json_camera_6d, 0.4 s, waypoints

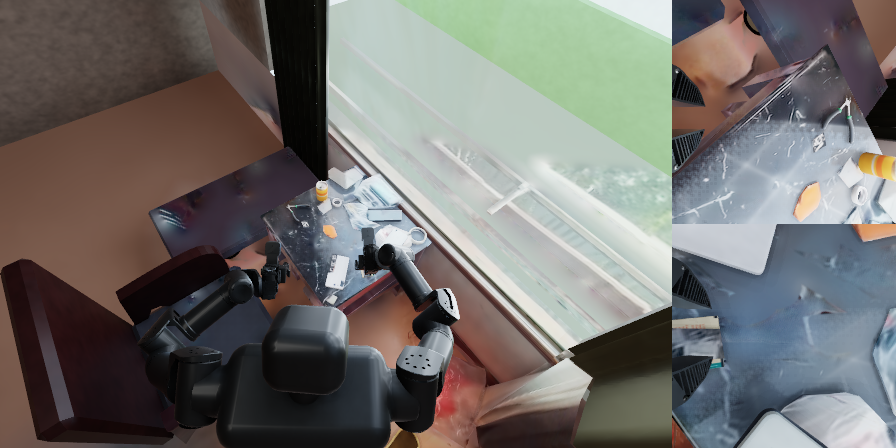R 120 177 1455, -4 25 97, 100 -5 6, 39. L -212 160 1343, 2 -12 99, 100 8 -1, 19. Camera 1354, 3 -54 -84
{"right": {"position": [0.120, 0.177, 1.455], "rotation": [-0.059, -0.967, 0.248, 0.997, -0.046, 0.056], "gripper": 0.039}, "left": {"position": [-0.212, 0.160, 1.343], "rotation": [0.074, -0.990, -0.122, 0.997, 0.076, -0.013], "gripper": 0.019}}

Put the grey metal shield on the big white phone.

{"right": {"position": [0.130, 0.182, 1.461], "rotation": [-0.078, -0.964, 0.253, 0.995, -0.062, 0.073], "gripper": 0.040}, "left": {"position": [-0.212, 0.160, 1.343], "rotation": [0.074, -0.990, -0.123, 0.997, 0.076, -0.012], "gripper": 0.019}}
